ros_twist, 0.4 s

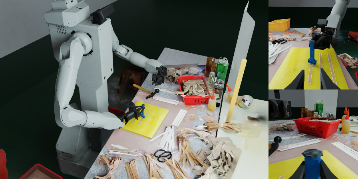R 419 -48 113, 53 84 12, 85 -53 0, 20. L 438 185 181, -10 -100 -1, -100 10 0, 22. Camera 884 -1516 1327, -28 78 -56, 94 34 0

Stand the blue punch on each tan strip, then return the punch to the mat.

right_twist: {linear: {x: 0.001, y: 0.008, z: -0.008}, angular: {x: 0.00, y: 0.00, z: 0.00}}
right_gripper: {position: 0.000}
left_twist: {linear: {x: 0.000, y: 0.000, z: 0.000}, angular: {x: 0.00, y: 0.00, z: 0.00}}
left_gripper: {position: 0.022}
